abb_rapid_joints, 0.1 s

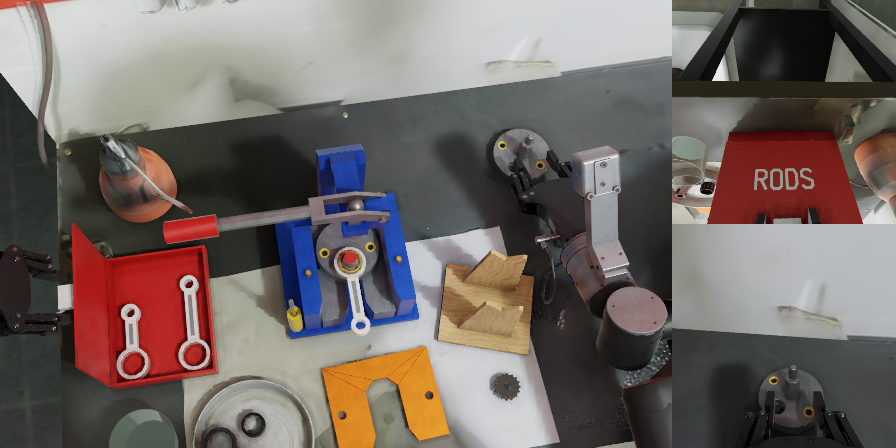R joints -5 24 1 -101 23 26 0, 545 -296 50, 93 7 -37, 7 -100 0, 36. L joints -115 62 131 -80 130 -2 68, 433 282 139, 3 -55 -83, 100 3 1, 41. Camera 170 21 918, 36 -6 -93, -15 -99 0
T_ROB_R: MoveAbsJ [-5.4,24.0,0.7,-101.5,23.1,26.5,-0.5], vmax, fine, tool0;
T_ROB_R: g_MoveTo 35.7;
T_ROB_L: MoveAbsJ [-114.5,61.9,131.4,-80.1,129.6,-1.6,67.6], vmax, fine, tool0;
T_ROB_L: g_MoveTo 41.4;

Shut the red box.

T_ROB_R: g_MoveTo 34.7;
T_ROB_L: MoveAbsJ [-113.6,60.8,131.3,-78.9,129.3,-0.5,68.1], vmax, fine, tool0;
T_ROB_L: g_MoveTo 19.7;
